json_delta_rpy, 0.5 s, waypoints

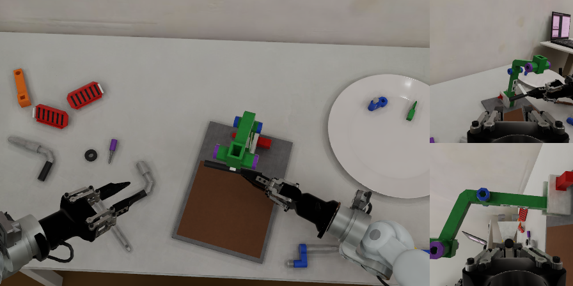R 495 -32 118, 42 91 -1, 11 -6 -99, 14. L 405 175 221, 63 -68 -37, -68 -71 16, 33. Camera 113 -1 1092, 42 3 -91, 8 -100 0

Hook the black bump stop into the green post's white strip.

{"right": {"position": {"x": 5.2, "y": -8.1, "z": 0.0}, "rotation": {"roll": 3.3, "pitch": 6.5, "yaw": -1.9}, "grip": 0.00}, "left": {"position": {"x": 0.1, "y": 0.0, "z": 0.0}, "grip": 0.38}}
